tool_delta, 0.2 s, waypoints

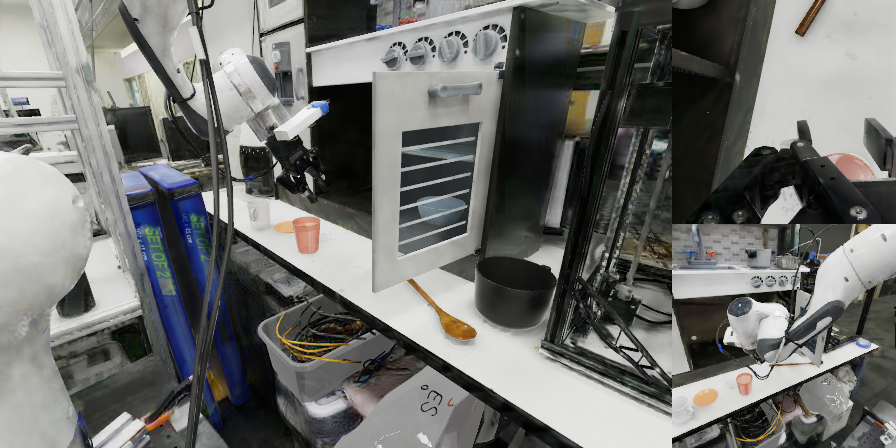R -48 211 775, 51 86 5, -55 37 -75, 44. Camera 384, -1 35 94, 100 3 0

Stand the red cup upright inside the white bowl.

R453540504521525466519
